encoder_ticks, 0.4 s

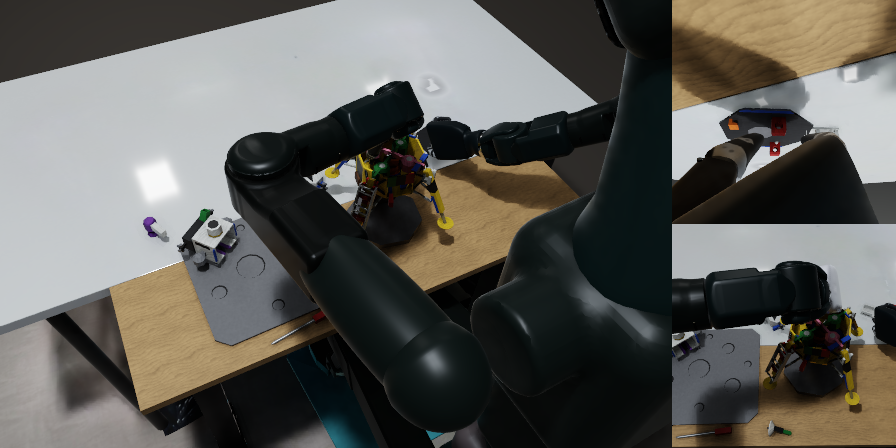R joints -62 -43 91 18 -89 4 16, 583 -247 37, 62 -22 -76, 36 93 2, 33, tips -29 54 215, -22 103 208, -28 67 143, -46 80 131, -69 89 130. L joints -86 21 -76 2 44 -1 -50, 502 -23 189, 33 14 -93, 52 -85 6, 27, tips 7 69 218, 1 117 214, 16 73 153, 34 84 140, 58 94 142. Camera -140 383 901, 56 -28 -78, -45 -89 0
1338,1553,3086,2252,1036,2096,2227,33,-29,54,215,-22,103,208,-28,67,143,-46,80,131,-69,89,130,1074,2290,1181,2073,2552,2042,1481,27,7,69,218,1,117,214,16,73,153,34,84,140,58,94,142

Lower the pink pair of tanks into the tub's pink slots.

1338,1553,3086,2252,1036,2096,2227,30,-29,53,215,-22,103,208,-28,67,143,-46,80,131,-69,89,130,1089,2288,1175,2070,2569,2051,1490,0,7,69,218,1,117,214,16,73,153,34,84,140,58,94,142
